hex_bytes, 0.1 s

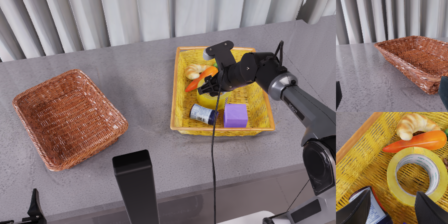R 117 571 597, -29 78 55, 88 0 47, 48. L -356 580 267, -19 2 98, 98 5 19, 101. Camera 698, -2 75 66, 100 3 0

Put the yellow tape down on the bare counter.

8098058118067F480287F800800800800800800000
